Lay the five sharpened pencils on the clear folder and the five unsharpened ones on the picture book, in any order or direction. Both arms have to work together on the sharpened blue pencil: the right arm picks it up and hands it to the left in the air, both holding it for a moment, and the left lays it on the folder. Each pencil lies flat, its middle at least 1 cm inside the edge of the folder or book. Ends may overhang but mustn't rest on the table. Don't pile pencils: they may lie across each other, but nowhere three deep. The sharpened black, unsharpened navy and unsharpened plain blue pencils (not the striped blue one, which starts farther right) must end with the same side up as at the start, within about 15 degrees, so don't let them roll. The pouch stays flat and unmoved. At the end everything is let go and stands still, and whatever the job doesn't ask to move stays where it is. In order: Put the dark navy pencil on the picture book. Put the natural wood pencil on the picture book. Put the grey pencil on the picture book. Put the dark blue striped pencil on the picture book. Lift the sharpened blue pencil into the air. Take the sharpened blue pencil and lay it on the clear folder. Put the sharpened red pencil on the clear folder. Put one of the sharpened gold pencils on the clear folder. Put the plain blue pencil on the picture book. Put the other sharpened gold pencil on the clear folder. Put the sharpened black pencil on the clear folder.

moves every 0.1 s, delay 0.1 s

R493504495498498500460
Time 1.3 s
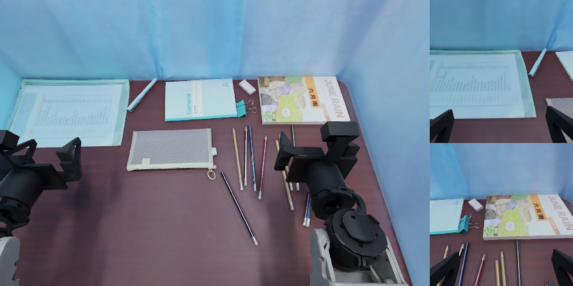C565 R541598306503536593600499497089e532590147 L413602304498537593600501502089e422589145

R485508489497495499460
R479511483495493499460
R475514480494491499469
R474514479493490499484e517491484
R474514479493490498495
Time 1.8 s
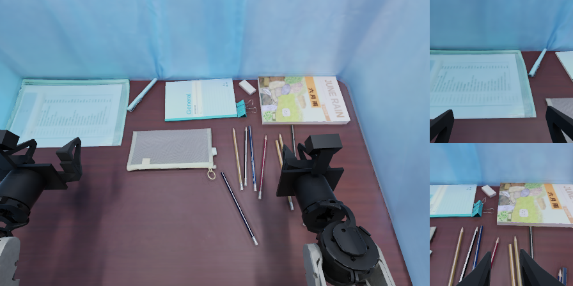C565 R534603300495542591600499506025e535587142 L413602304498537593600501502089e422589145

R476513479494491498500
R476513479494491498500
R474514479493490499500
R475514479493490499500
R476513480494491498500
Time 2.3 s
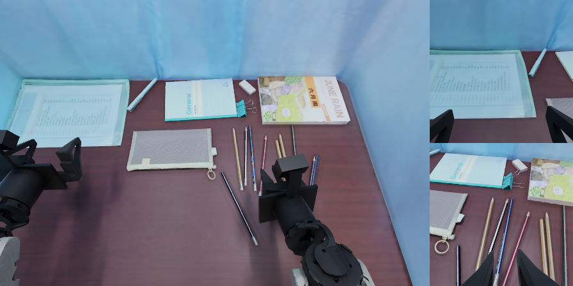C565 R522610290483552583598498521023e542584136 L413602304498537593600501502089e422589145

R475514479494491498500
R475516480493490499500
R479516482494491499500
R488511489496494499500
R491513491497496499500
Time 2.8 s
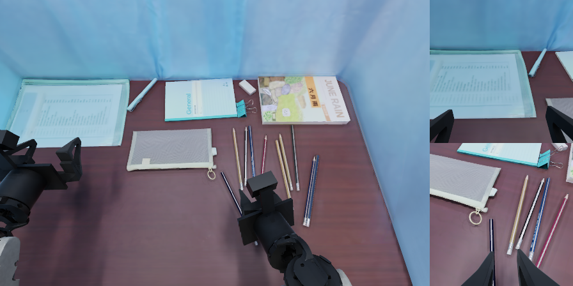C565 R511616281472560575594499535023e548581134 L413602304498537593600501502089e422589145

R492515492497496499500
R491516493497496499500
R493513494498496499500
R495508497
R496507498
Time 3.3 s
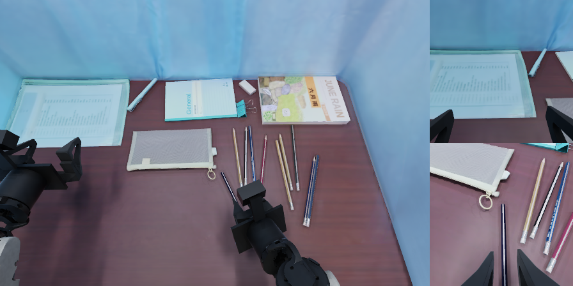C565 R508623278470564571592500540023e551581134 L413602304498537593600501502089e422589145

R497507499
R497508499
R498508500
R498508500
R497506500
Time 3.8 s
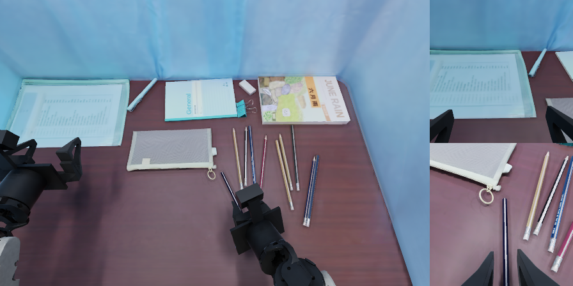C565 R508627277470564570592500540023e551581134 L413602304498537593600501502089e422589145

R497503500
R497500500
R497500500
R497500500
R497500500
R498500501
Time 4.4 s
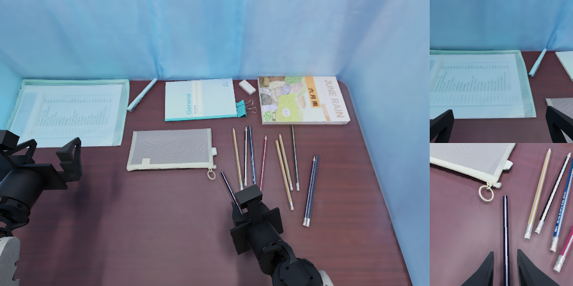C565 R508628277469564570591499540023e551581134 L413602304498537593600501502089e422589145

hold
hold
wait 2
R500505500
R501510500
R501512500
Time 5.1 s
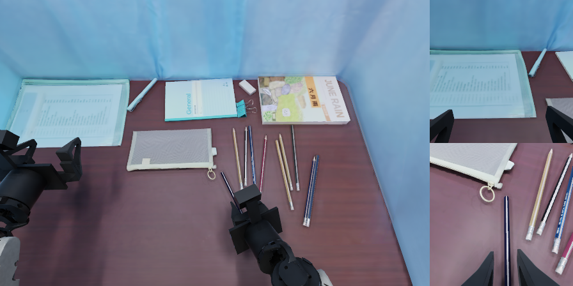C565 R508629277469564570591499541023e551581134 L413602304498537593600501502089e422589145

R500510500
R500507500
R500507500
R500505500
R500505501
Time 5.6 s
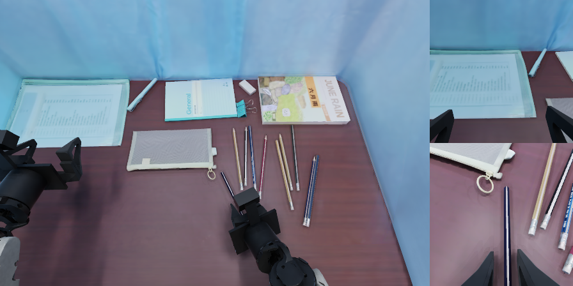C565 R508633277469564570591499541023e551581135 L413602304498537593600501502089e422589145

R499505501
R500506501
R500506499
R500505499
R500505499
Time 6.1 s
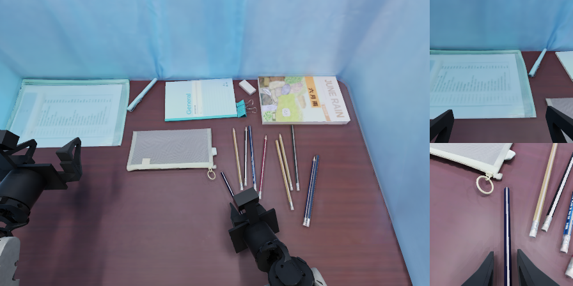C565 R508634278468563571591499541023e551582135 L413602304498537593600501502089e422589145

R500505498
R501505498
R501505498
R501504498
R501504498
R500504498
R500504498
R501504498
R501504498
R501504498
R501502498
R500499498
R501499499498500500477
R501500499499500500477
R504499501500501499490
R504499501500501499494
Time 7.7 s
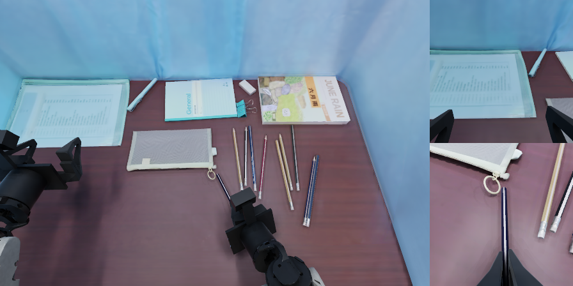C565 R506634277467564570591501542006e550582135 L413602304498537593600501502089e422589145

R504499501500501499494
R504499501500501499494
R503496501
R503492501
R501485500
R499478500
R497481501
